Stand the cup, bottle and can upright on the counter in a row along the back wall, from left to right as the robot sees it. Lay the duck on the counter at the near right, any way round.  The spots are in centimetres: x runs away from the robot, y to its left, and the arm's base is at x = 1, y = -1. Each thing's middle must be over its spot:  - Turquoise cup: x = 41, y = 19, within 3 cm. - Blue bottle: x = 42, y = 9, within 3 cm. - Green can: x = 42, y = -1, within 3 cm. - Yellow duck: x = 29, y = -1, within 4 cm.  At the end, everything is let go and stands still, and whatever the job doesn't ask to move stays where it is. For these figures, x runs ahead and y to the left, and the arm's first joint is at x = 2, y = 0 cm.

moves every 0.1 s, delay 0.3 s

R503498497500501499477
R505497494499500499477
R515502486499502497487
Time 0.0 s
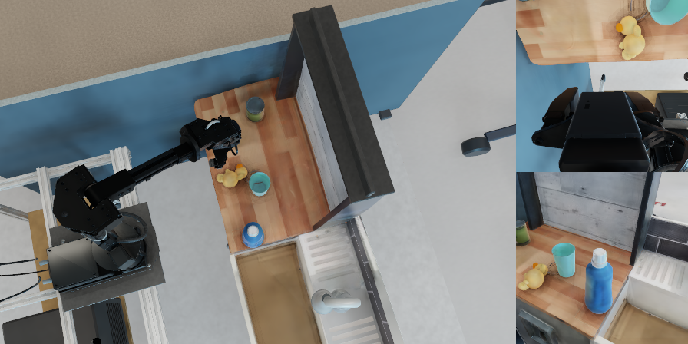C576 R479743322476597507483489598051

R524508479500504495500
R520508482499504496500
R520510481499505495500
R524514479499505493500
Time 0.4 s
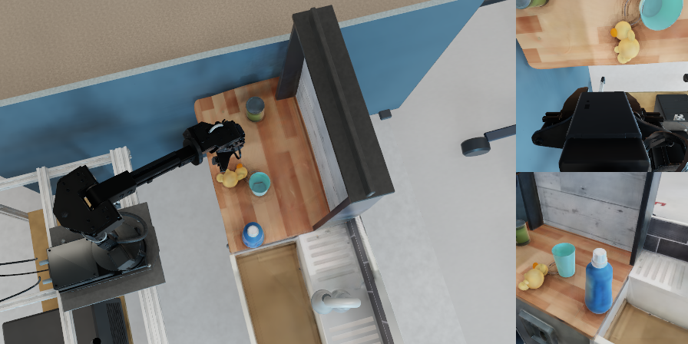C576 R484742319481598509486488598028

R524515477498506494500
R521516477498506496500
R518516481499504496500
R515515483499504497500
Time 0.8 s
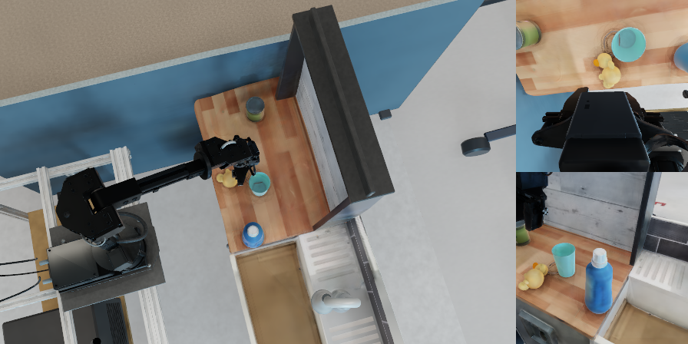C576 R494745312492599511492488599028

R511513486498503498500
R507511489
R504511492499501499500
R502512495
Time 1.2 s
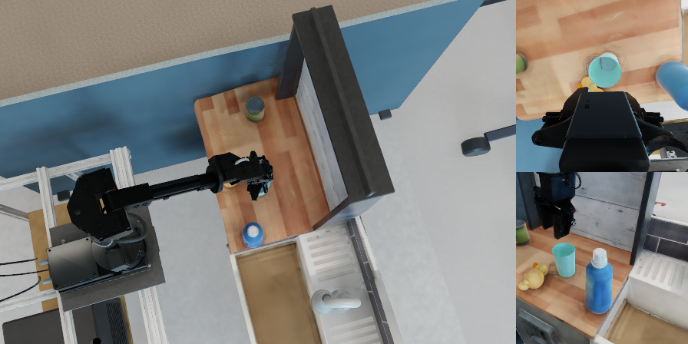C576 R502749307499599512498488599028

R500512495
R500511497498500500500
R500511497
R500511497
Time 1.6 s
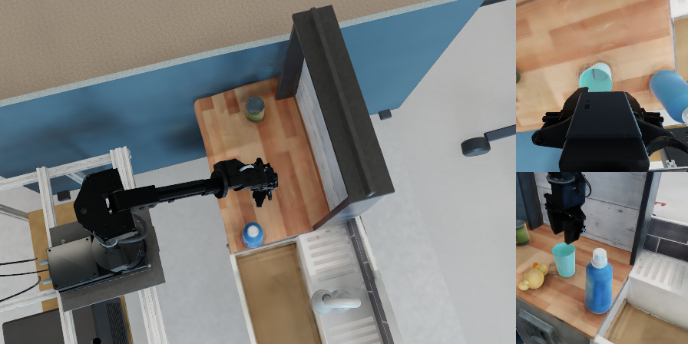C576 R504752305501599512499488599028

R499510497499500500500
R498507497
R497505498
R498504499
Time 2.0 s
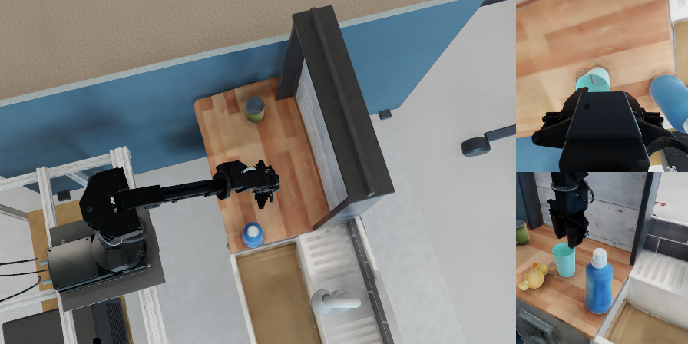C576 R505754304503599511500489599028

R498504499
R498503499
R498503499
R499502499
hold
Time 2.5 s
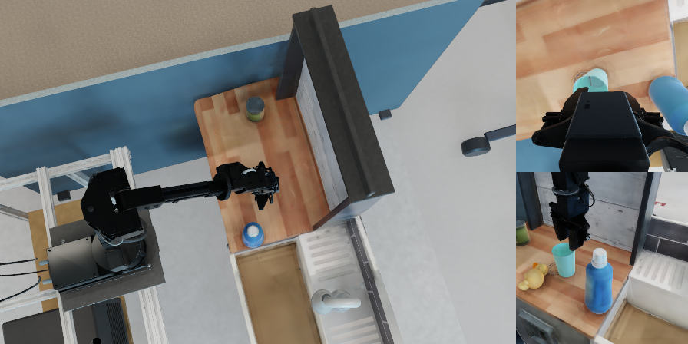C576 R505755304503599511501489599028

hold
hold
hold
R499503501
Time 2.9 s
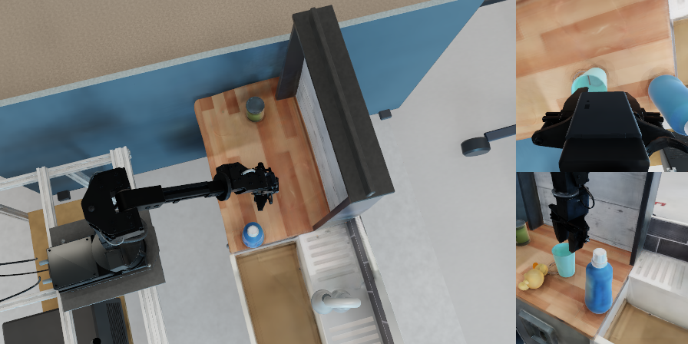C576 R505756304503599511500489599028

R498507501
R497512502
R497516502
R497517503
R498518503
R498514503
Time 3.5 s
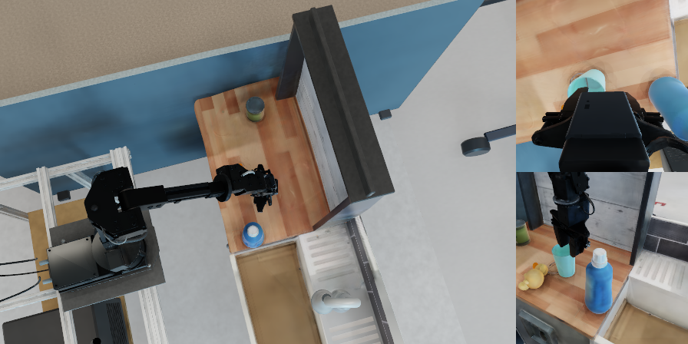C576 R505760303504599510501490599028

R497510503
R498505503
R499503504
R499501504500499500472
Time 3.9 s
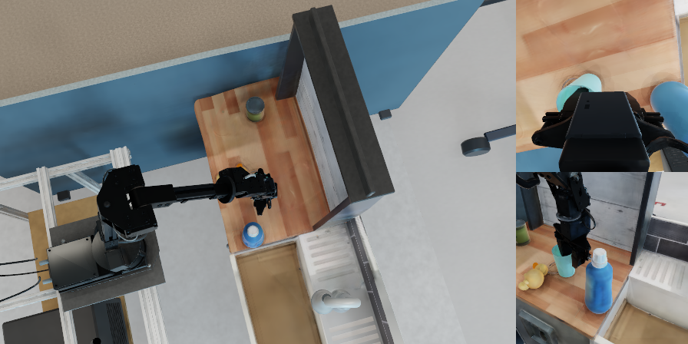C576 R505765303503600509502491600028

R499501503500499501472
R499500503501499500486
R499499503501499500494
R500500503500499500494
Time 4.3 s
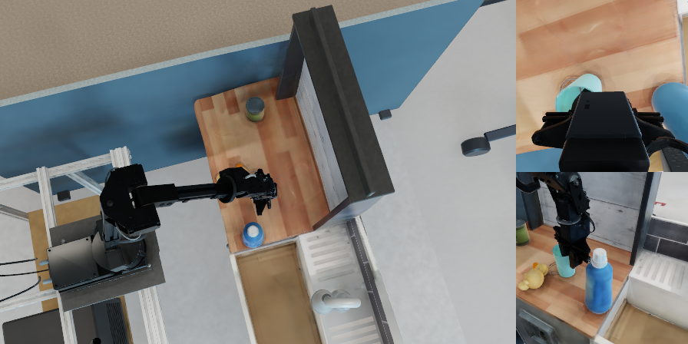C576 R504766303503600509501491600007

R500500502500500500495
R499496502
R499493502
R500486501
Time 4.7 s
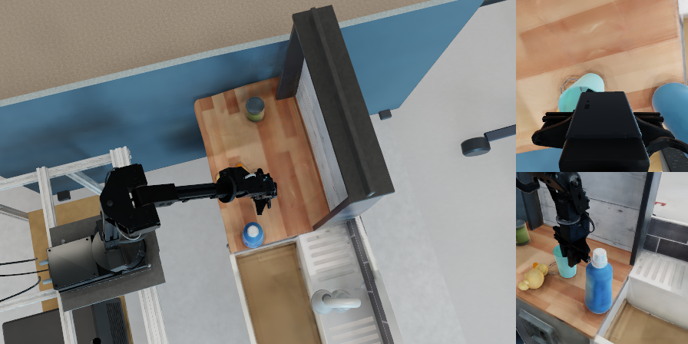C576 R504766303503600509500491600006

R500480501
R500483501
R502485501
R501491501
R501494501
R501496500
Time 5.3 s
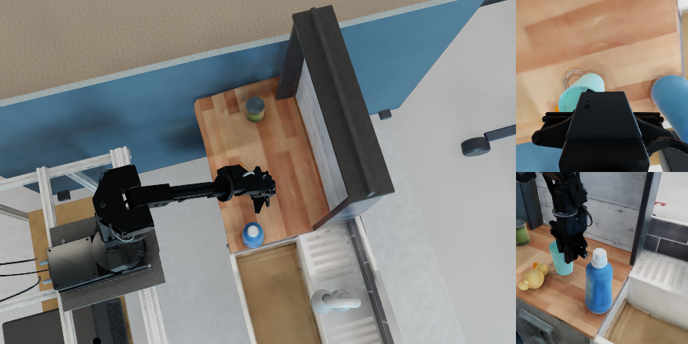C576 R503762303500600509500491600006

R501496500
R501496500
R501496500
R501497500
hold
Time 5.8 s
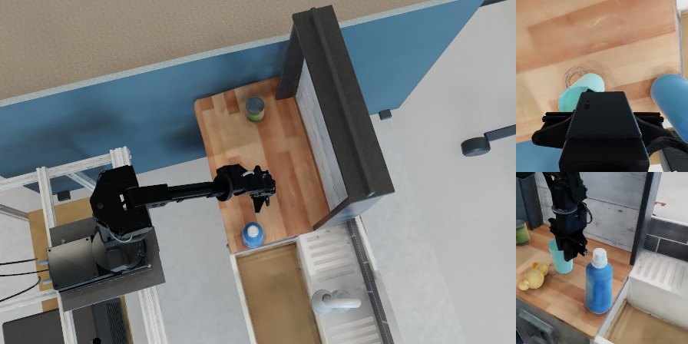C576 R503761303500600509500491600006

hold
hold
R501497503
R502493507
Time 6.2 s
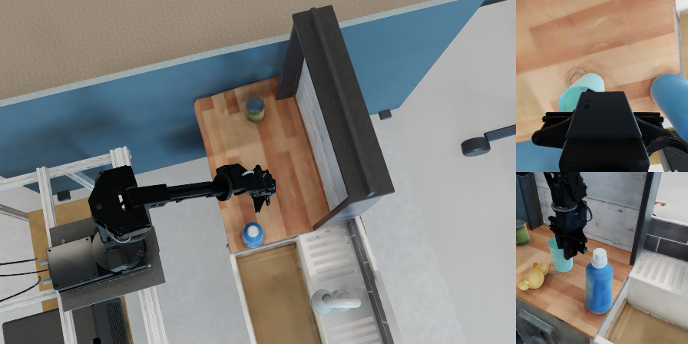C576 R503761303501600509501491600006

R506495521
R509498532
R506501525
R504505525500498502495
R507506530
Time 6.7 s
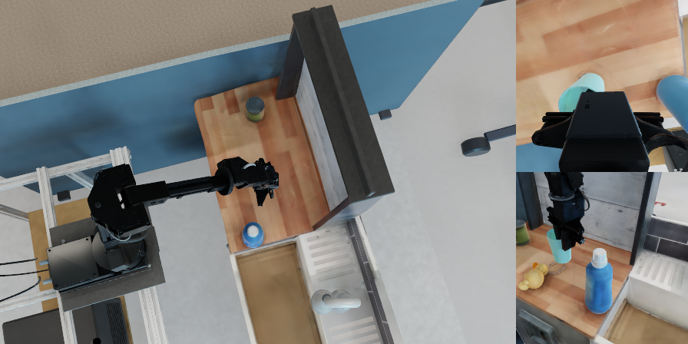C576 R506756310504599511502489599006

R509506537
R503506523
R503507523
R506506528
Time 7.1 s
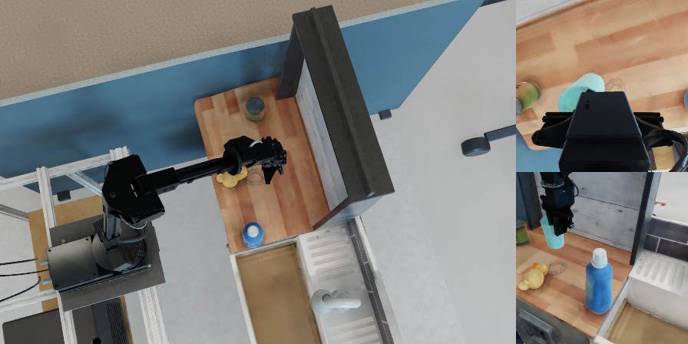C576 R510757322503599511502489599006

R508507531
R503508523
R502512516
R502514512
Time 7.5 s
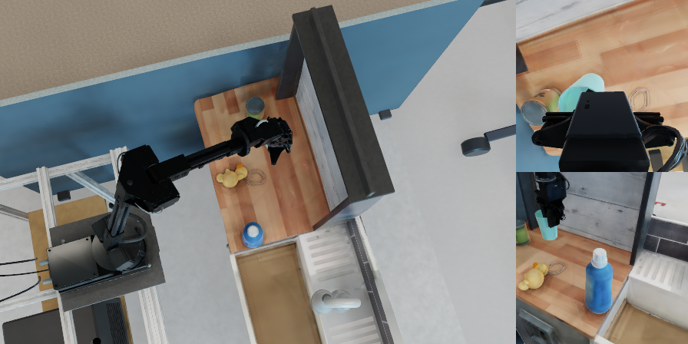C576 R512757332502599511502488599006

R502513511
R501512510
R500510508
R500508505
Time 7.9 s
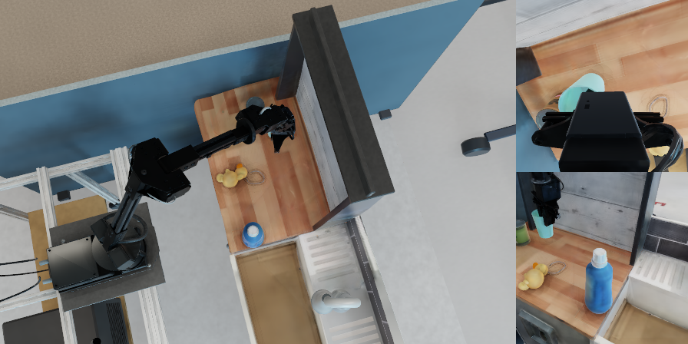C576 R514761337502599511501489599006

R500509502
R500509501
R500511501
R500510501
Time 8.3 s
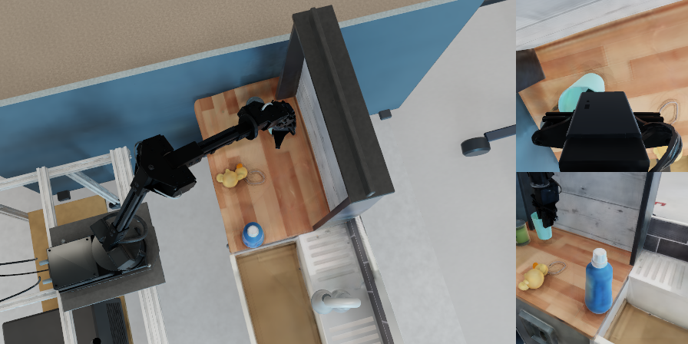C576 R514763339501599511501489599006

R500507501500499500519
R500505501500499500519
R500503501500500499513
R500504501
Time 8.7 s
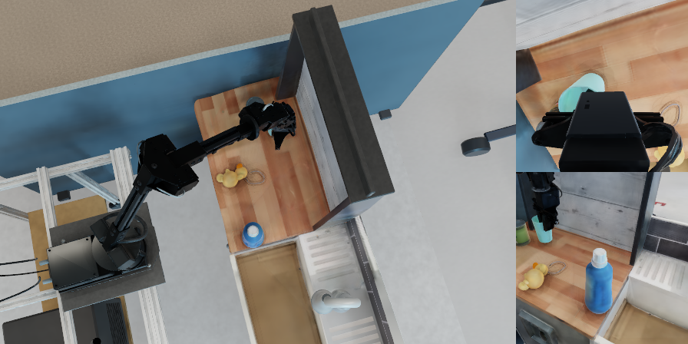C576 R514765339500599510501490599010

R500504501
R499503501
R499503500
R500502500
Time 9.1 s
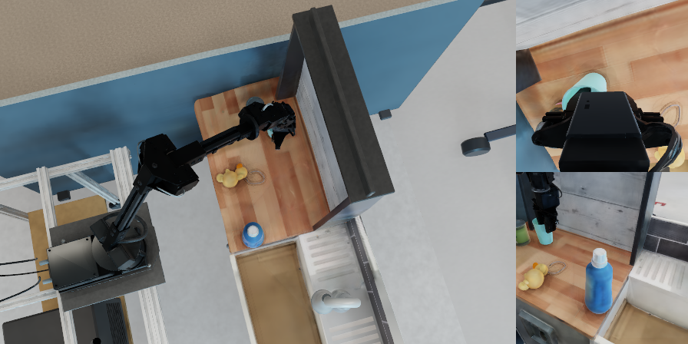C576 R514765340501599510501490599023

hold
hold
hold
R502495499
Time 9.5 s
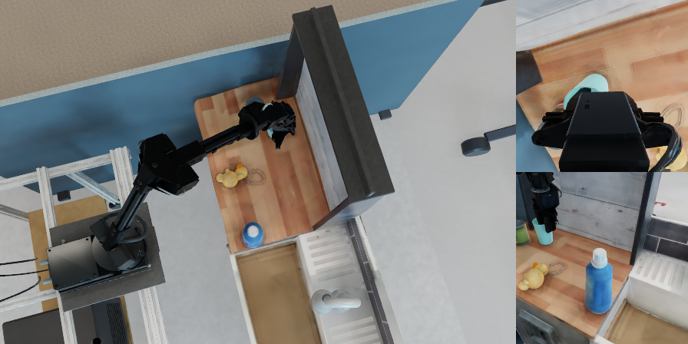C576 R514765340502599511500489599023

R504489498
R503483496
R503477495
R499478498
R496476501500501499500
R485484510498502497528
R476492517498504496528
